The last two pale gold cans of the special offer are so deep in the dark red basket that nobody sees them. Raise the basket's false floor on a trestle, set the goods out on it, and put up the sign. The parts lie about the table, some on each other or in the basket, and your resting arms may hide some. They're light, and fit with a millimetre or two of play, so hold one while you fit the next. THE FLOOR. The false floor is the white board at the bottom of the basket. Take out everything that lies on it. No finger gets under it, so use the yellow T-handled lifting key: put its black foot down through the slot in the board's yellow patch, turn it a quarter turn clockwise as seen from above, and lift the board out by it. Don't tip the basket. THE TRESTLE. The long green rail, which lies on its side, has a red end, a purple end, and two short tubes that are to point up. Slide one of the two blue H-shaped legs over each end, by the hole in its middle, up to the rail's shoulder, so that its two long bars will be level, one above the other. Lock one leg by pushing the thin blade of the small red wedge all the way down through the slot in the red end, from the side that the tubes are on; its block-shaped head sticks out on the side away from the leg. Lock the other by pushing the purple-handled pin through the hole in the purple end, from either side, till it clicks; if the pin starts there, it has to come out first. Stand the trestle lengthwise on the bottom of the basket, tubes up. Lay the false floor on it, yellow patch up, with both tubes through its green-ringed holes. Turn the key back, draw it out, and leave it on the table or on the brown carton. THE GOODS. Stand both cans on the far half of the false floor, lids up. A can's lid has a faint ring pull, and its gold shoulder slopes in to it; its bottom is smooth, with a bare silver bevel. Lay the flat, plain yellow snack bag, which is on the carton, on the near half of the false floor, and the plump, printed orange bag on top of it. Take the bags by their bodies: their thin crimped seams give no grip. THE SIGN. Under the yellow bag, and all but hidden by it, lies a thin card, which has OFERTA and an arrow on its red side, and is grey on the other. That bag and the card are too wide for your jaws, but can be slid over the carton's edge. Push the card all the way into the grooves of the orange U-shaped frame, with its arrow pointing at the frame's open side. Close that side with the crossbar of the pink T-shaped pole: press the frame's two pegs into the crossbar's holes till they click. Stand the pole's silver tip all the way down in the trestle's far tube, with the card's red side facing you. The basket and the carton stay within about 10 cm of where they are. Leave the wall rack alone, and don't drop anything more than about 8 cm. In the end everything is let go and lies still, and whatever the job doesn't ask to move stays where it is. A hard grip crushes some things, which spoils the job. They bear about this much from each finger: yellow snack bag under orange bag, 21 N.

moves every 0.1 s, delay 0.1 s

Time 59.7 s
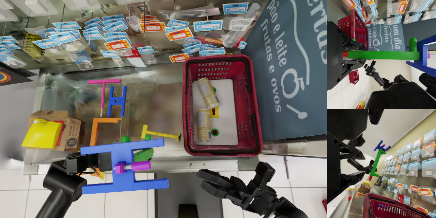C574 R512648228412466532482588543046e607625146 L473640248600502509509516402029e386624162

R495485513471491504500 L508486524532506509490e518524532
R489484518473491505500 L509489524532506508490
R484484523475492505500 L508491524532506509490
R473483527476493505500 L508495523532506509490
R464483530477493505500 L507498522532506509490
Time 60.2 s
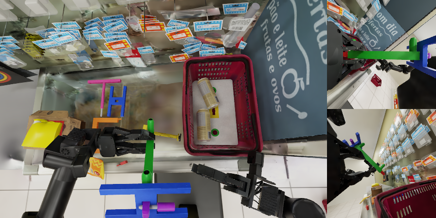C574 R507641238409477536472595489046e614623156 L477637257598520502488567427029e393633178

R459483526484494505500 L506500520528505508490
R457485522489496503500 L504500519525504508490
R467488515495498502500 L502500513518502506490
R477489508 L501498508512501504490
R489496504 L500498505505500501490
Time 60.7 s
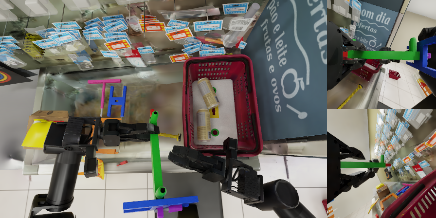C574 R489635249408481534469588465046e606635166 L479638263594535505469588462029e399636190

R496499501 L500497504
L500498503
L500498502
L500498502
L500498501
hold
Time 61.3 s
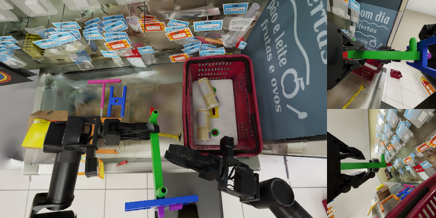C574 R487634249408481534469588465046e603637167 L479638264594535505469588465029e399636191

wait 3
R489496502
R478492504501499499500
R477489504
R482491506
R487495505
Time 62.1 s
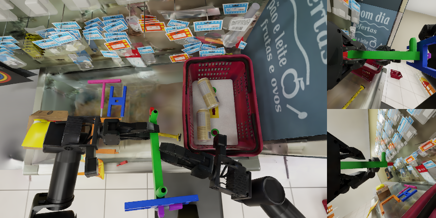C574 R479633251407482533470589465046e599641169 L479638265594535506469588465029e399636191

R490497504
R492498503
R492498503
R496498502
hold
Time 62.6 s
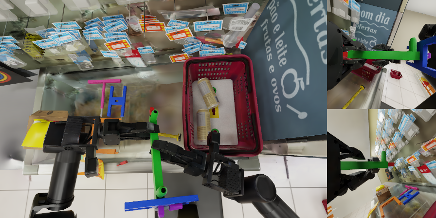C574 R475632252407481533470589466046e594643171 L479638264594535506469588465029e399636191

hold
hold
R500500500500500500460
R500500500500500500460
R500500500500500500463
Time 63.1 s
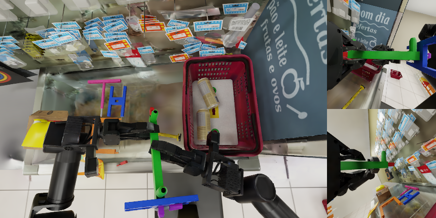C574 R474631252407481533470589466033e594644171 L479638264594535506469588465029e399636191

R500500500500500500472
R500500500500500500472
R500500500500500500472
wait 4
L500500500500500500520
L500500500500500500520
L500500500500500501517
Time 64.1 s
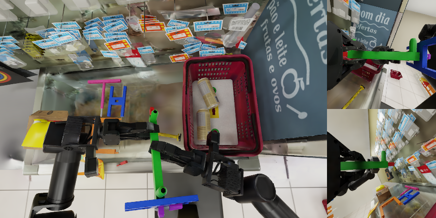C574 R474632252407482533470589466029e594644171 L479638265594534506470589465035e399636191

L500502500500500501507
L499502500
L499502500
hold
hold
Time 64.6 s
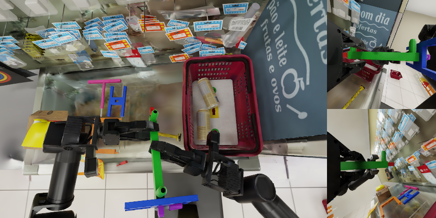C574 R474632252407482533470589466029e594644171 L479637264594534506470589465047e399636191

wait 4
L487495500500500500540
L474490499500500500540
L462488502500498504540
L457489502498496509528
L458497512499492517516
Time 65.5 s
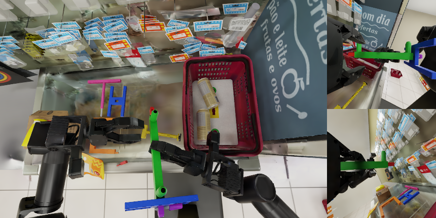C574 R474632252407482533470589466029e594644171 L468634264592538507467587464090e393631190

L461508520500490523508
L465521527505488526500
L468530533509487527500
L472536532511489524500
L474541530512491523500
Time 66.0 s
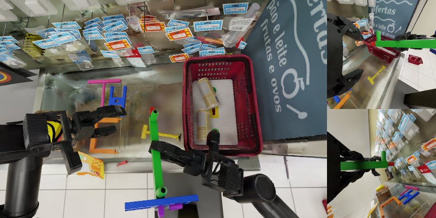C574 R474632252407482533470589466029e594644171 L448644277563572528440568458103e385623188

L475544527512493522500
L476544526512494521500
L475544524512498521500
L475545522511501520500
L473546522510504520500
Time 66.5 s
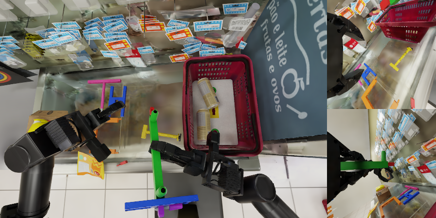C574 R474632252407482533470589466029e594644171 L431667293524582551419546464103e389627187

L473547522509506519500
L474548521507509518500
L476549520505511516500
L476550519503512514500
L475551518503512513500
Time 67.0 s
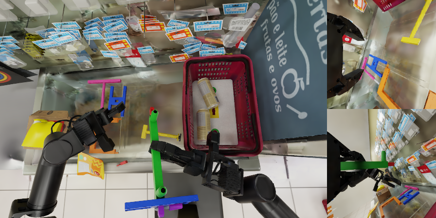C574 R474632252407482533470589466029e594644171 L415692304505579561403519483103e390629189

L477546517503512511500
L480544513501511509500
L485529510501509507500
L493517507502507505500
L499506504502503503500
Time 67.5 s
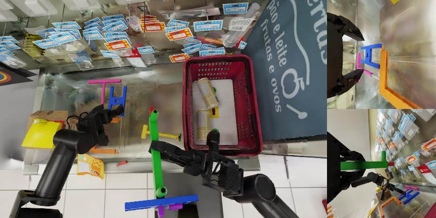C574 R474632252407482533470589466029e594644171 L405712311503577564400502502103e392628196

L501503500
L503501500
L503501500
L503501499
L503501499
L502501500
hold
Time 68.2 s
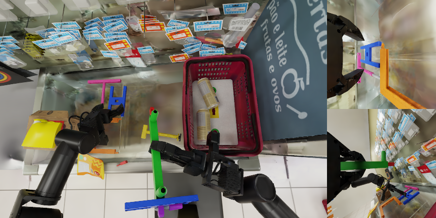C574 R474632252407482533470589466029e594644171 L404713311502576565400499504103e392628196

hold
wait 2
L501508509
L501517517
L502517518
L502514516
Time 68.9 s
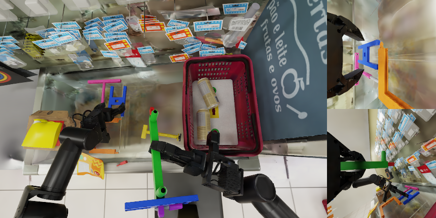C574 R474632252407482533470589466029e594644171 L404718315502576564400500504103e395630200

L501510512
L501507508
L500505507
L500505507
L501503504
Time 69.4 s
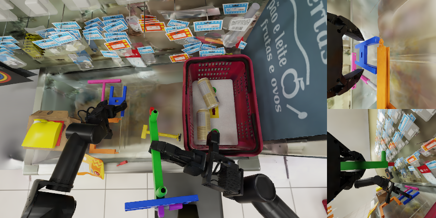C574 R474632252407482533470589466029e594644171 L405723319502576564400500504103e400631205

L500500502
hold
hold
L499500501500500501460
L499500501500500501460
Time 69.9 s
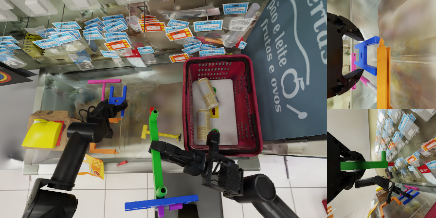C574 R474632252407482533470589466029e594644171 L405723320502576565400500504100e401631207

L500500500500500500460
L500501499500500500460
L499500500500500500460
L499500500500500500460
hold
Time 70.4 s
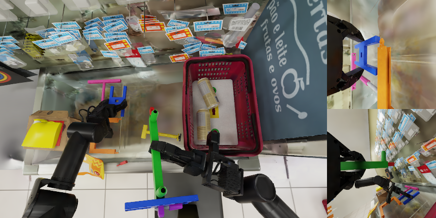C574 R474632252407482533470589466029e594644171 L405723320502576565400500504095e400631206

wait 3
R498501502504504496490 L500486500
R497502504509507491490 L500472500
R496505507514509488490 L503454501501504498490
R496510510517509487490 L507445499500507496490
R501515506519507488490 L520446495497515493490
R504520502521505488490 L535448492496523489490
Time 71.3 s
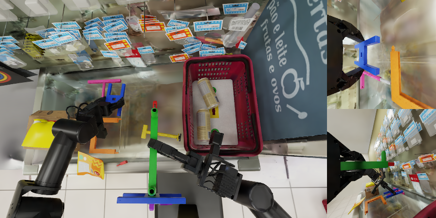C574 R473635255410489541484598492029e593644168 L409706318512578562401505512095e393624204

R513531489524501486490 L539453488496526488490
R519537477527499485490 L539458484495527488490
R523544464526496486490 L538459479494526488490
R523544456523493489490 L537457478494525488490
R522547453520490490490 L535456476495523488490
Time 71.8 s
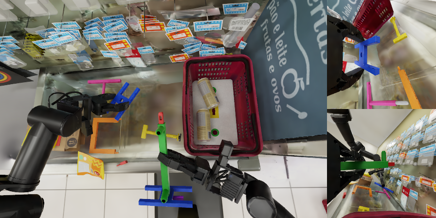C574 R481650244407489534504591541029e600639164 L431685307556575536422532554095e386612209

R520547453519489490490 L534456475495521489490
R516545462517488491490 L531456472495519490490
R512541471516487492490 L531455471495518490490
R507525488511491494490 L530455470496516490490
R503511499506494497490 L530455469496514490490
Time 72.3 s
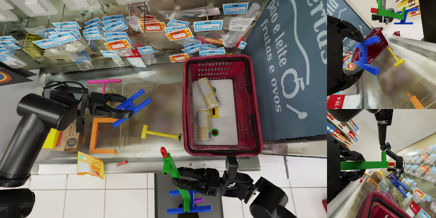C574 R489670225401495510504571570029e605634162 L449664292578562504455553572095e385605214

R501503501504497499490 L530456466496512490490
R500502502 L529458465496511491490
R500501500 L530461462496511491490
L531462461497511491490
L532473457497512491490
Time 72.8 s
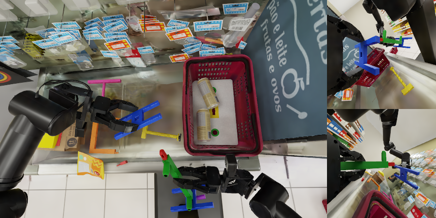C574 R489672225400496506502568573029e605635164 L465643273587547482481564574095e384601214

L532483455497512491490
L526501459497509493490
L520514465498507494490
L513518474498504497490
L509516480
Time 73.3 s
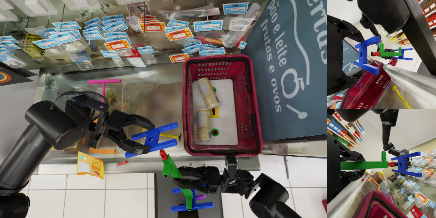C574 R489672225400496506502568573029e605635164 L479640255588535466502567574095e383604211

L504507490
L501502495
hold
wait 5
L506503497500501501490
L512506494501501502490
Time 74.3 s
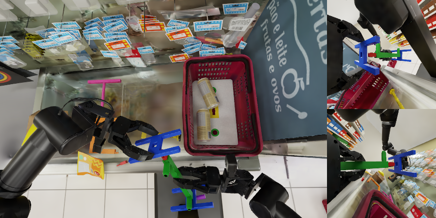C574 R489672225400496506502568573029e605635164 L481644251587534465502568573095e383606209

L510504493
L505502495
L502502498
hold
hold
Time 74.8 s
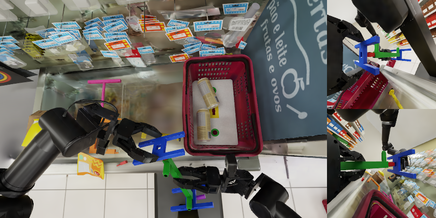C574 R489672225400496506502568573029e605635164 L484645250586536465502568574095e384607210

hold
L501500498500501499490
L502501497501501498490
L502504495
L501506494
L501507495
L501507495
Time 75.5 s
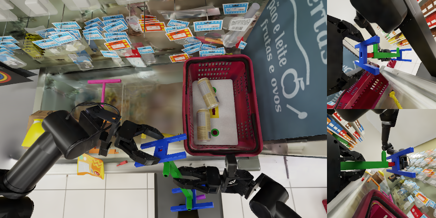C574 R489672225400497506502568573029e605635164 L485646248587535465504567574095e384607209

L502507493
L503508492
L503508492
L502507493
L502508492
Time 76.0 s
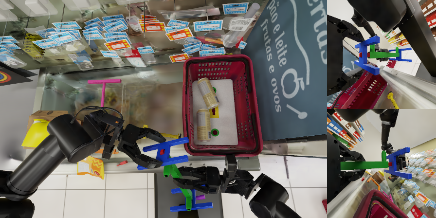C574 R489672225400497506502568573029e605635164 L487650245587535465504567574095e383609207

L502508492
L502507494
L501505495
L500503497
L499502499
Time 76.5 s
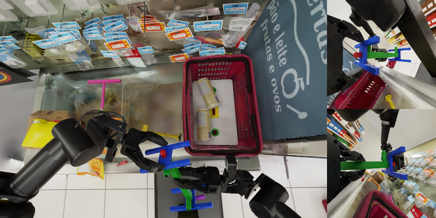C574 R489672225400497506502568573029e605635164 L488653242587535465504567574095e383609206

hold
hold
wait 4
L500501499499500500514
L500501499499500500509
L500501499500500500507
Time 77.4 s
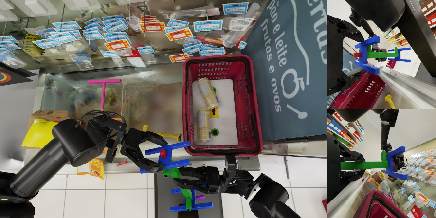C574 R489672225400497506502568573029e605635164 L488653242587535464504567574097e383609206

L500498502
L500498502
L500499502
L500499502
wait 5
L488495506
L476490511
L462491523500501504500
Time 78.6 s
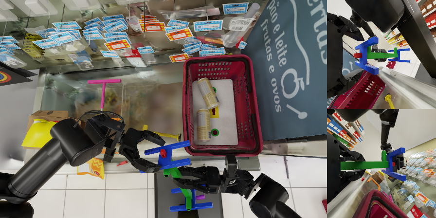C574 R489672225400496506502568573029e605635164 L485652243587534464505567574102e383609206

L455494531500503507500
L460506539498507509500
L467516541496512510500
L481517531496511508500
L490513522498508506500
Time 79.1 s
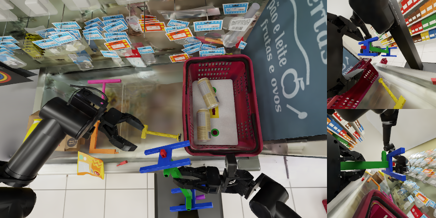C574 R489672225400497506502568573029e605635164 L464655258576543452504571570102e387604217

L489512516499507506500
L488512515500507506500
L486515512501508507500
L484520511501509509500
L476532505506510514500
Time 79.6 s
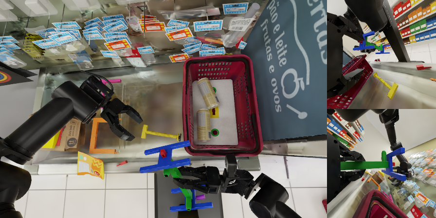C574 R489672225400497506502568573029e605635164 L458663264565549442507573568102e395591231

L467544499511511519500
L467545484514506519500
L468544473518502518500
L466536465519498517500e461481466
L468532462519495516500e462486462
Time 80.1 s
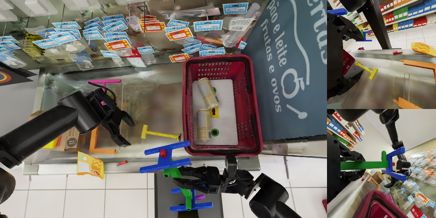C574 R489672225400497506502568573029e605635164 L442686259537580454492553585102e392584229

L470528461518493515500
L472526461517492515500
L475524461515493514500
L478523461513494512500
L481520463510494511500
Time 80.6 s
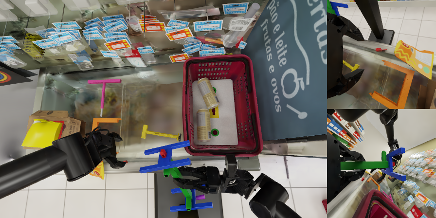C574 R489672225400497506502568573029e605635164 L427701244514598489470515594102e379582211

L484517467507495510500
L492511479504498507500
L497507486501499504500
L500503493
L502501495
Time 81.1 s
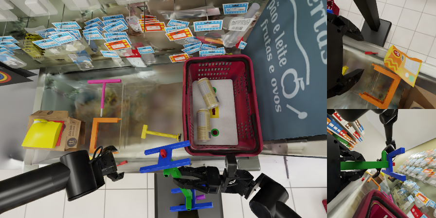C574 R489672225400497506502568573029e605635164 L421707234500600501463500593102e376587206

L501501496
L501501497
L501501497
L501501498
hold
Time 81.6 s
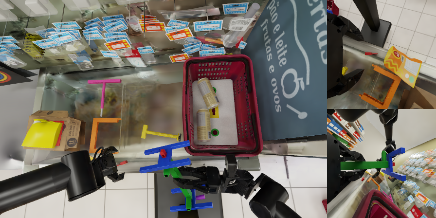C574 R489672225400497506502568573029e605635164 L422707234500600500463500593102e377587206

hold
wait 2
L500506499500500500460
L501512499500499500460
L501516498500499500460
L502516497499499500460
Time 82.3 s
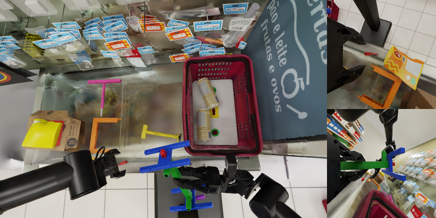C574 R489672225400497506502568573029e605635164 L422710234500600500462500593073e377588208

L501518498499499500474
L500520499500500500484
L499517498500500501494
L499512497
L501509498
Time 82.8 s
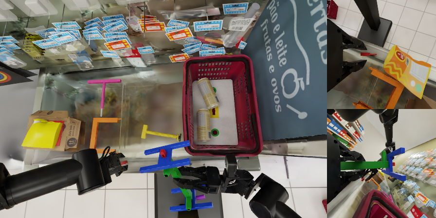C574 R489672225400497506502568573029e605635164 L422718233500600500461500592040e380592211

L500509500
L500506500
L499502500
hold
hold
